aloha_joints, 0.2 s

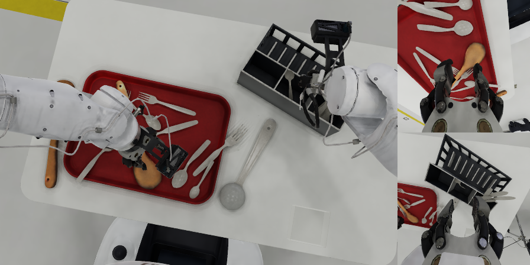R joints 4 -47 -18 -86 14 31 41, 533 -208 196, 38 12 -92, 17 -98 -6, 44. L joints -9 -61 50 -98 41 -25 -14, 295 127 88, -15 -28 -95, -92 38 3, 44. Camera 227 -11 998, 16 4 -99, 22 -98 0
[-0.149, -1.060, 0.870, -1.716, 0.722, -0.445, -0.249, 0.37, 0.063, -0.812, -0.308, -1.506, 0.245, 0.545, 0.722, 0.37]

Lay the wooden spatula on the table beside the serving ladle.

[-0.151, -1.087, 0.885, -1.739, 0.868, -0.472, -0.233, 0.38, 0.063, -0.811, -0.307, -1.506, 0.244, 0.545, 0.722, 0.38]
